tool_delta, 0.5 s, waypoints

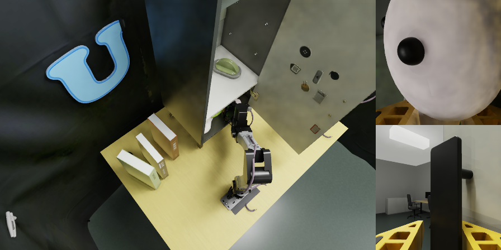R 559 743 458, -6 -47 -88, -100 -1 8, 29. L 192 1093 682, -29 37 88, -9 91 -41, 32. Camera 1264, 0 89 45, 100 0 0

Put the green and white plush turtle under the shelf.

R500500500500500500499 L505500502501504500468
